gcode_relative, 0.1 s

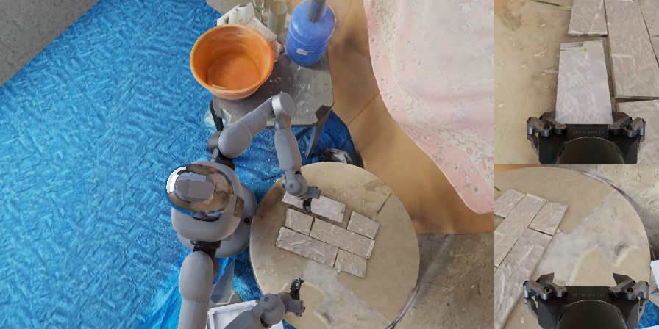R 429 -294 192, 57 9 -82, 17 -99 1, 102. L 447 126 71, 48 -10 -87, -19 -98 0, 97. Camera 133 -81 1532, -4 23 -97, 98 18 0

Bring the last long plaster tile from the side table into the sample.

T2 G91 G1 X0.0 Y0.0 Z0.0 A0.0 B0.0 C0.0 S78.8
